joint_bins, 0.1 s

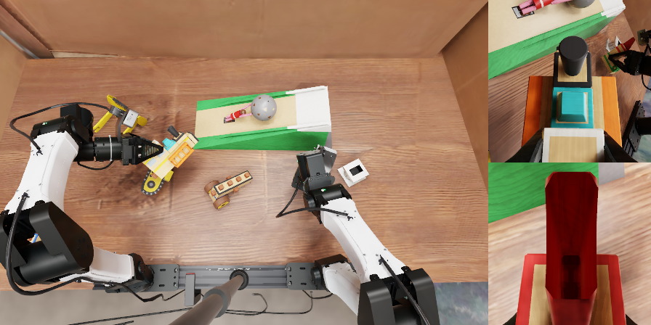R joints 13 74 33 -24 15 31, 286 -232 61, 50 -16 -85, -36 -93 -3, 31. L joints 16 98 74 -71 61 41, 321 190 192, 20 -86 -47, -47 -51 72, 31. Camera 53 -33 850, 33 0 -95, -1 -100 0

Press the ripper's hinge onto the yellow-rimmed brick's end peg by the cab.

132 133 134 119 135 143 0 128 128 128 128 128 128 0
